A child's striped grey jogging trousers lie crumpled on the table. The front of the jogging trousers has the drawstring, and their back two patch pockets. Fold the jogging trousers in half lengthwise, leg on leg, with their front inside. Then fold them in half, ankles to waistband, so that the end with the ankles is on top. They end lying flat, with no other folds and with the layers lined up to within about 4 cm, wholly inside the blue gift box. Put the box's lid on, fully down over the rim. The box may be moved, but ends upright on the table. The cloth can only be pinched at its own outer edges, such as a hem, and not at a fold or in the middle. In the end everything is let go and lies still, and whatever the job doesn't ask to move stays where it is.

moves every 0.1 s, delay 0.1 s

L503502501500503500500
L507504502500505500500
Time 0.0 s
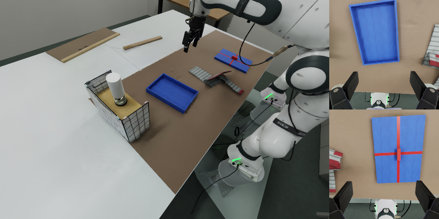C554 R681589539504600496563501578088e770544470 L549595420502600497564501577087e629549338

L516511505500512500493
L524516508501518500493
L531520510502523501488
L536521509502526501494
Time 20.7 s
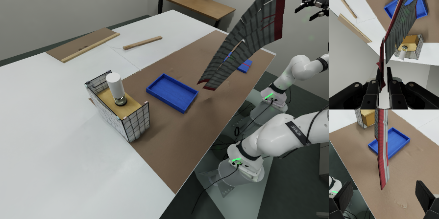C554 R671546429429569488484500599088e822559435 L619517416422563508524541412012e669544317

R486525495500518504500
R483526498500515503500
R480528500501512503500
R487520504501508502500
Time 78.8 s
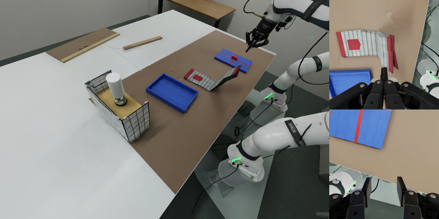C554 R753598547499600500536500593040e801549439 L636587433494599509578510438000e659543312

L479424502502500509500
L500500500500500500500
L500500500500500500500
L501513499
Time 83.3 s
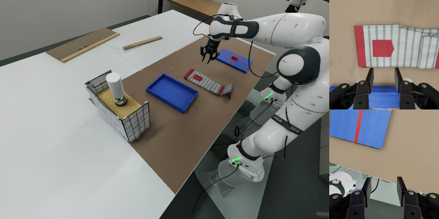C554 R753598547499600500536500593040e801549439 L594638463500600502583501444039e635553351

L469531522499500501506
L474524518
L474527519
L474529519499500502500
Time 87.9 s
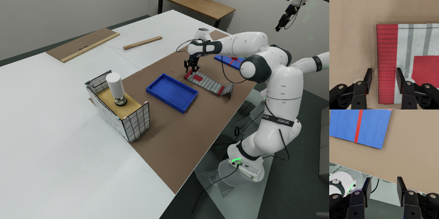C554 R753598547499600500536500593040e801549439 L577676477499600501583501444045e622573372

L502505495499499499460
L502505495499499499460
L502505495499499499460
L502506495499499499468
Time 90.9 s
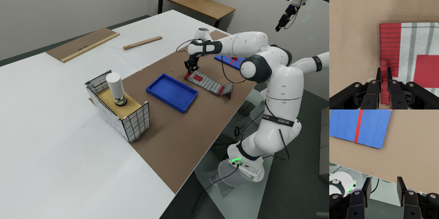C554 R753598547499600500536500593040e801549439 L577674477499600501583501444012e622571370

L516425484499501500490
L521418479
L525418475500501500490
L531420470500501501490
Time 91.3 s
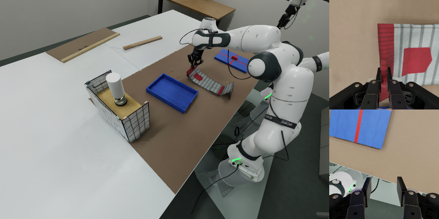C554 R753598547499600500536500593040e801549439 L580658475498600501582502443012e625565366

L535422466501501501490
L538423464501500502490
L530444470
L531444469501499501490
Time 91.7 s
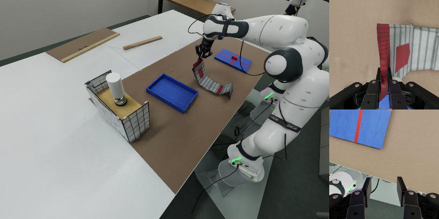C554 R753598547499600500536500593040e801549439 L587637469495600503581506441012e632556356

L532442468501499501490
L536434467501499501490
L539426465502499501490
L531443471
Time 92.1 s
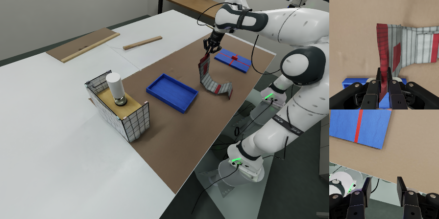C554 R753598547499600500536500593040e801549439 L596619462492600505580510441012e639549345

L531443470501499501490
L532443469501499501490
L537436468502499501490
L540429465502500501490
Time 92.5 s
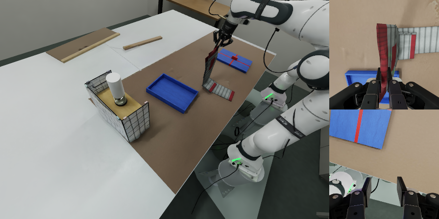C554 R753598547499600500536500593040e801549439 L602606456489599507579513440012e645546337

L542426463502500502490
L532444471
L532444473502499500490
L532443472502499500490
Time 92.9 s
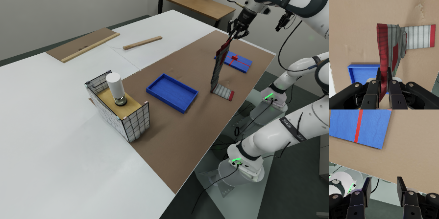C554 R753598547499600500536500593040e801549439 L613587447485598510578518440012e651544327

L537435470502499501490
L542429467503500501490
L544426464503500502490
L543426463503500502490
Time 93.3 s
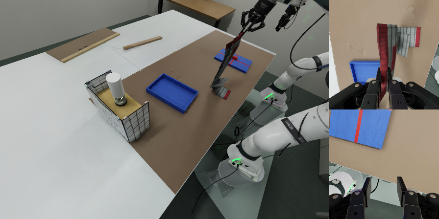C554 R753598547499600500536500593040e801549439 L621573440483598512577521439012e655543322

L542427463503500502490
L541429464503500502490
L542436462
L543442461
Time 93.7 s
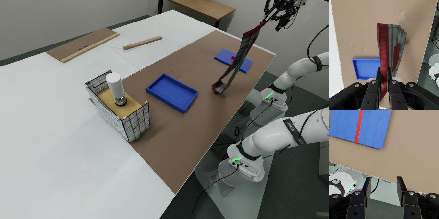C554 R753598547499600500536500593040e801549439 L634554431481597516575525439012e658543317

L542456462498499498490
L541467463497499497490
L537476467497500496490
L538484467496500494490
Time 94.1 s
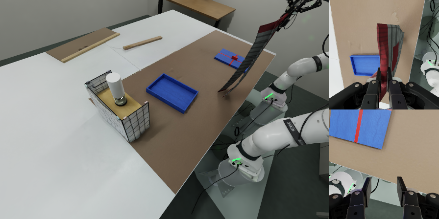C554 R753598547499600500536500593040e801549439 L647542420480597514575524439012e660543315

L540490465496500492490
L541493463495499492490
L533493469496499493490
L530494471497500494490
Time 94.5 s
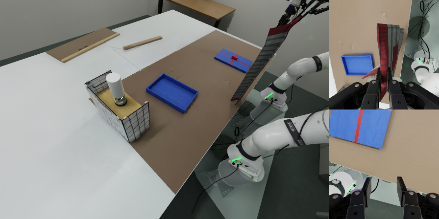C554 R753598547499600500536500593040e801549439 L656542413485598510576518438012e661543314

L527495473497500494490
L525496474497500494490
L522496476497500495490
L519497477498500495490
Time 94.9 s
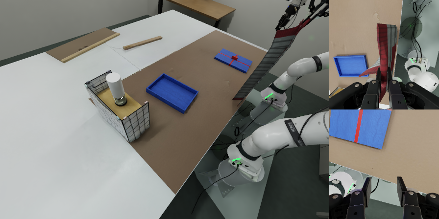C554 R753598547499600500536500593040e801549439 L663542408489599508577513438012e662543312

L517497479498500496490
L516497480498499496490
L515496480498499497490
L515496481498500497490
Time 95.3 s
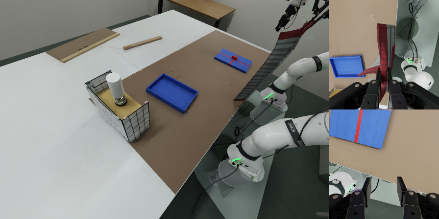C554 R753598547499600500536500593040e801549439 L666543406491599506577511438012e662544311

L515496481498500497490
L513496483498500497490
L510496485499500497490
L508496486
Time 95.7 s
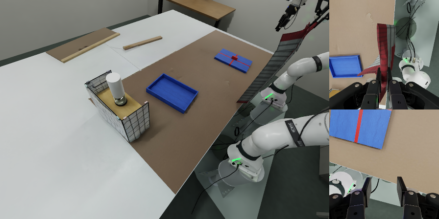C554 R753598547499600500536500593040e801549439 L668543404492600505578509438012e663544310

L507495487
L507495487
L507494488
L505495489
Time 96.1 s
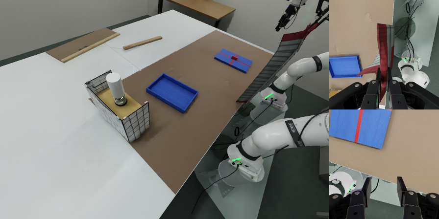C554 R753598547499600500536500593040e801549439 L669543403493600505578509437012e663544310

L502495492
L500497496
hold
hold
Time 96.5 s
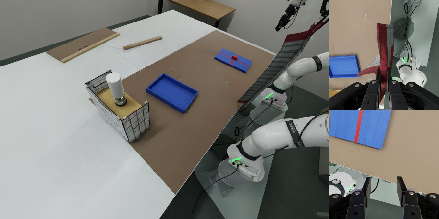C554 R753598547499600500536500593040e801549439 L670542400494600505578508438012e663544308

L501500502
L501500502
L501500502
L500500502
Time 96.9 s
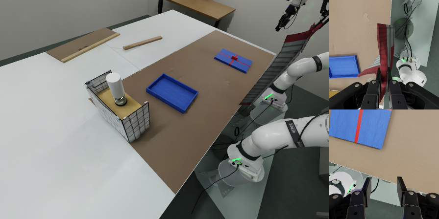C554 R753598547499600500536500593040e801549439 L670542400494600505578507438012e663544308

hold
hold
hold
hold
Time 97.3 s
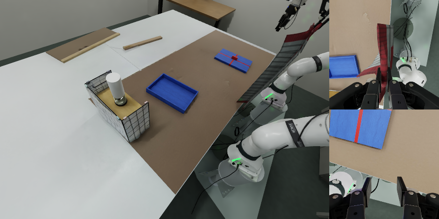C554 R753598547499600500536500593040e801549439 L670542401495600504578507437012e663544309

hold
hold
hold
hold
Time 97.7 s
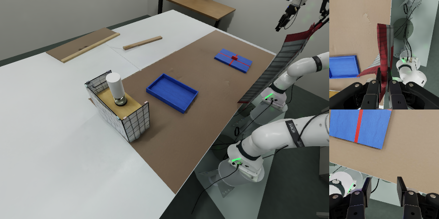C554 R753598547499600500536500593040e801549439 L670542401495600505578507437012e663544309

hold
hold
hold
hold
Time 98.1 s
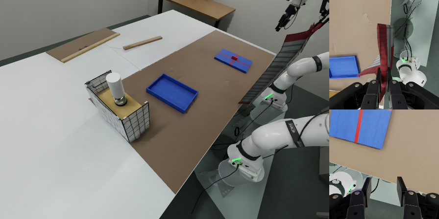C554 R753598547499600500536500593040e801549439 L670542401495600505578507437012e663544309

hold
hold
hold
hold
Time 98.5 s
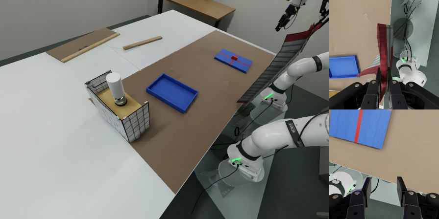C554 R753598547499600500536500593040e801549439 L670542401495600505578507437012e663544309

hold
hold
hold
hold
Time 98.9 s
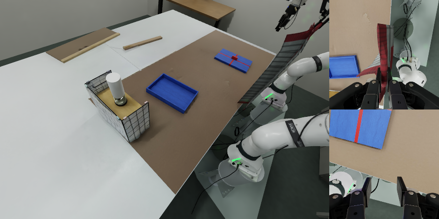C554 R753598547499600500536500593040e801549439 L670542401495600505578507437012e663544309

hold
hold
hold
hold
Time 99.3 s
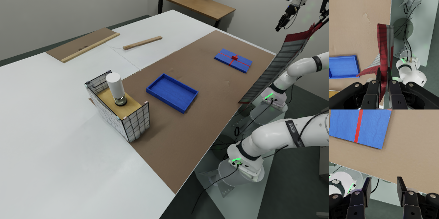C554 R753598547499600500536500593040e801549439 L670542401495600505578507437012e663544309

hold
hold
hold
hold
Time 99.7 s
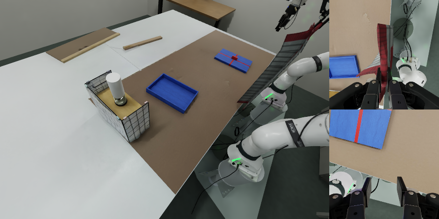C554 R753598547499600500536500593040e801549439 L670542401495600505578507437012e663544309

hold
hold
hold
hold
hold
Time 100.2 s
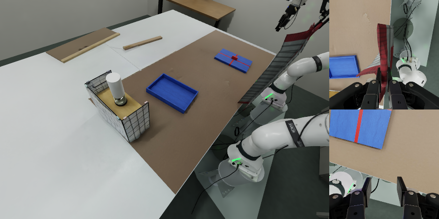C554 R753598547499600500536500593040e801549439 L670542401495600505578507437012e663544309

hold
hold
hold
hold
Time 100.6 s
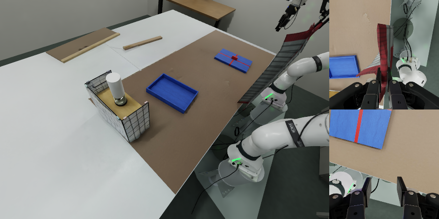C554 R753598547499600500536500593040e801549439 L670542401494600505578507438012e663544309

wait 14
L496504503
L493509506
L484519513
L477528520
L476529522
L472530524
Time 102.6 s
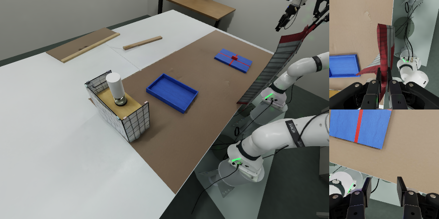C554 R753598547499600500536500593040e801549439 L665547404494600503579506439012e662544309

L469530525
L466530527503502501490
L474524521503502501490
L474524521503502501490
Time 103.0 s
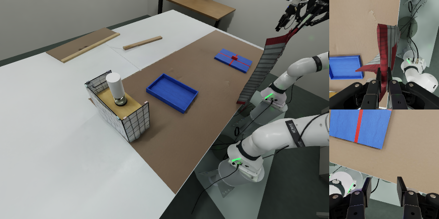C554 R753598547499600500536500593040e801549439 L657554411494600503579507439012e662544309

L472525523503502501490
L467527526503502501490
L473523521502502500490
L472524522502502500490
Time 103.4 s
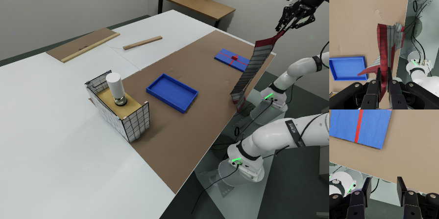C554 R753598547499600500536500593040e801549439 L650559417493600504579508439012e661543310

L471525524503503501490
L467528527503503501490
L474523521503503501490
L474526521503502500490
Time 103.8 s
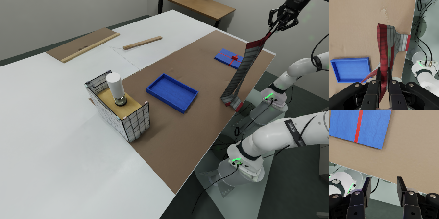C554 R753598547499600500536500593040e801549439 L641566424492600504579509439012e659543313

L473527522503502501490
L469531524503502501490
L475526519502502501490
L475528520502502500490
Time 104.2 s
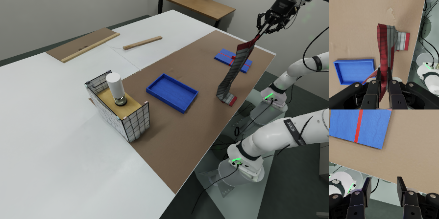C554 R753598547499600500536500593040e801549439 L635572429491599505579510439012e658543316

L474529521502502500490
L470532523503502501490
L475527518503502501490
L475528519502502501490
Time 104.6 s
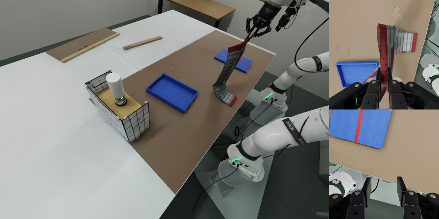C554 R753598547499600500536500593040e801549439 L627579435491599505579511439012e656543319

L474529520502503501490
L471532523503503501490
L476527519503502500490
L475528519
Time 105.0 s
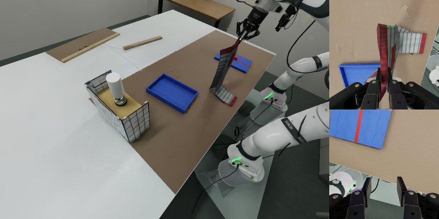C554 R753598547499600500536500593040e801549439 L619588442490599506578512439012e653543324

L473529520
L470532522502502501490
L476527518502502501490
L476529519
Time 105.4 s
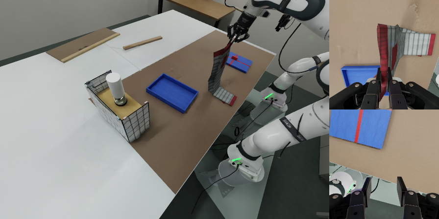C554 R753598547499600500536500593040e801549439 L613595447490599507579512439012e650544328

L475530520
L472533521
L477527517
L478529517501502499490
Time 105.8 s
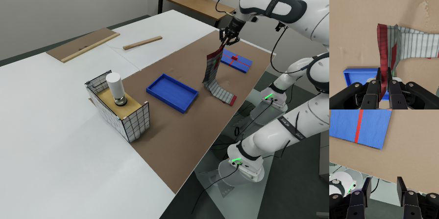C554 R753598547499600500536500593040e801549439 L605604453490599507579512439012e646545334

L477530519
L474533521500502498490
L478527519
L477528520
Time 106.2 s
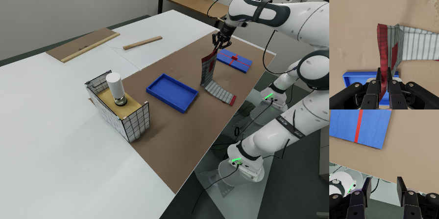C554 R753598547499600500536500593040e801549439 L599613457492600505579510439012e643547340

L477530522500502498490
L475534523
L479528520
L477530521500502498490
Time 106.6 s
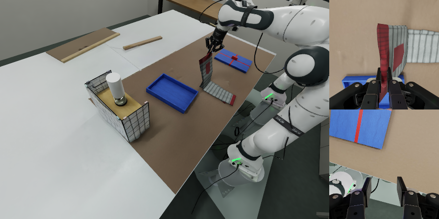C554 R753598547499600500536500593040e801549439 L594621461494600504579507439012e639550346

L476531521
L474533523500502498490
L478527520
L478529521500502498490
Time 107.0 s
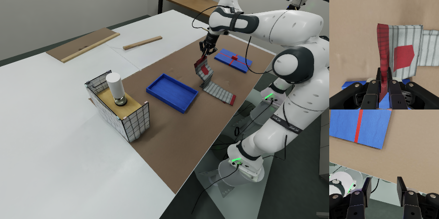C554 R753598547499600500536500593040e801549439 L587631466496600502579504439012e633555354

L477531523500502498490
L474535524500502498490
L480527520
L479529520500501499490
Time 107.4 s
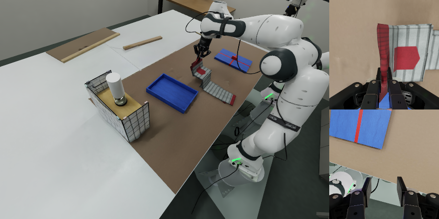C554 R753598547499600500536500593040e801549439 L582641471499600500579501438012e628560361

L479530521
L480528520
L478533521501502500490
L476536522
